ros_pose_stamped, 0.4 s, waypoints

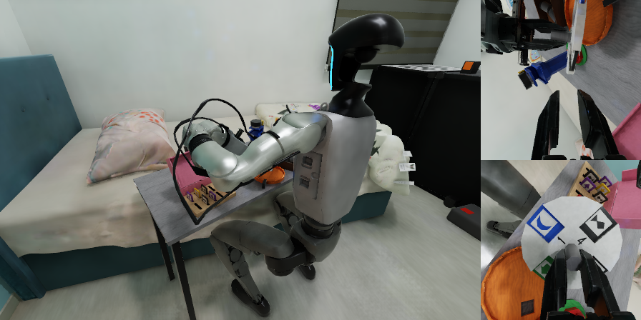R 221 38 204, -4 78 -62, 73 45 52, 15. L 228 134 263, 27 -79 -55, 10 59 -80, 20. Camera -272 501 563, 70 -51 -49, -59 -81 0
right_pose: {position: {x: 0.2211, y: 0.0383, z: 0.2043}, orientation: {x: -0.349, y: -0.830, z: -0.392, w: 0.190}}
right_gripper: {position: 0.0149}
left_pose: {position: {x: 0.2280, y: 0.1341, z: 0.2627}, orientation: {x: -0.020, y: 0.879, z: -0.454, w: 0.146}}
left_gripper: {position: 0.0198}

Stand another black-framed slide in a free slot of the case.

right_pose: {position: {x: 0.2252, y: 0.0375, z: 0.2062}, orientation: {x: -0.351, y: -0.828, z: -0.397, w: 0.185}}
right_gripper: {position: 0.0000}
left_pose: {position: {x: 0.2359, y: 0.1382, z: 0.2607}, orientation: {x: 0.001, y: 0.898, z: -0.409, w: 0.164}}
left_gripper: {position: 0.0202}
